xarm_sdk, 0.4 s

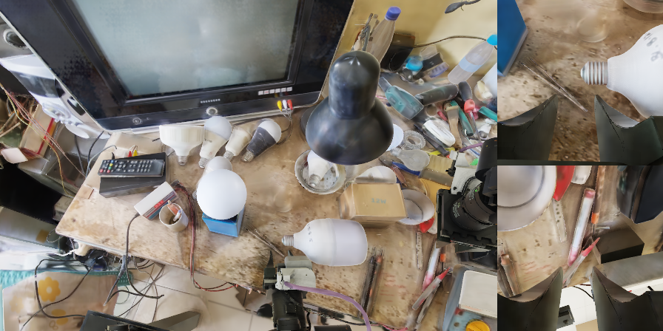R 314 -368 97, 6 -27 -96, -10 -96 26, 30. L 232 -43 36, 95 21 -24, 21 -98 0, 38. Camera 145 10 628, 44 9 -89, 20 -98 0
right.set_servo_cartesian([313.6, -367.7, 97.0, 164.9, -5.0, -4.8])
right.set_gripper_position(289)
left.set_servo_cartesian([231.9, -42.5, 35.8, -179.0, -75.9, 11.3])
left.set_gripper_position(369)

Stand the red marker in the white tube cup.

right.set_servo_cartesian([317.4, -384.8, 65.7, 169.1, 0.5, -27.3])
right.set_gripper_position(293)
left.set_servo_cartesian([231.6, -42.6, 35.8, -178.2, -75.9, 10.6])
left.set_gripper_position(367)
